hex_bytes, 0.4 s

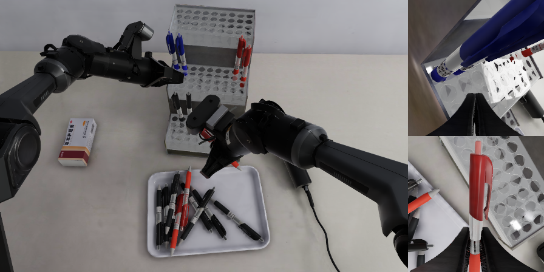R 25 605 341, -24 92 32, 64 -10 76, 10. L -69 554 496, 79 55 27, 59 -58 -55, 0. Camera 718, -1 85 52, 100 2 0

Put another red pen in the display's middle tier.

934963730728B3890EFFF800800800800800800FFF
